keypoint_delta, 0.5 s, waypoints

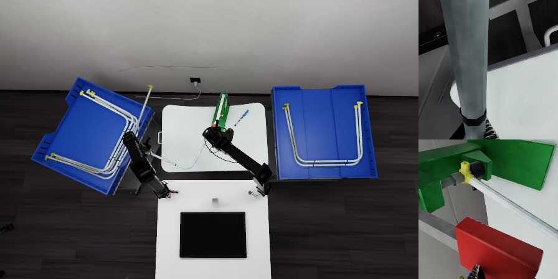R -2 1459 360, -11 77 63, -16 61 -78, 0. L -406 1589 231, 28 95 -12, 40 0 92, 13. Camera 1712, -2 98 20, 100 2 0

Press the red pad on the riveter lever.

R506448502501516483502513481 L497495498495501489505501512
